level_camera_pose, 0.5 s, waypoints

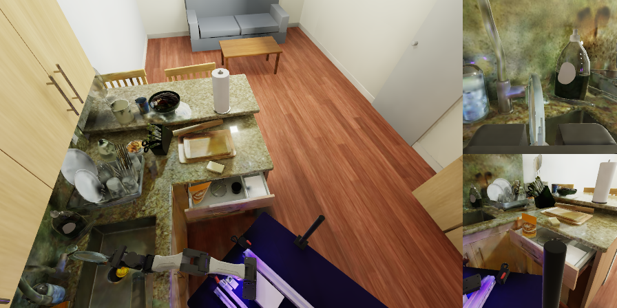R -623 1181 268, -98 -3 19, 19 0 98, 5. Camera 1426, 0 78 62, 100 0 0
R344795317402497519519500598005

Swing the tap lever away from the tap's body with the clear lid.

R344796318402497519519500598000
